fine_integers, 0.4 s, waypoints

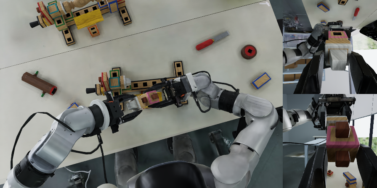R 229 -9 227, -11 91 40, 99 11 2, 31. L 220 33 258, 14 -78 -60, 99 15 4, 31. Camera 146 32 834, 16 -4 -99, -22 -98 0
22920,-869,22721,-8240,-9527,-12959,3098,21992,3261,25822,15327,17462,-7207,3108

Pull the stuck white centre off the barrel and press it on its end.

22324,-670,22352,-8172,-9551,-12758,0,21748,3050,25811,15325,17447,-7333,0
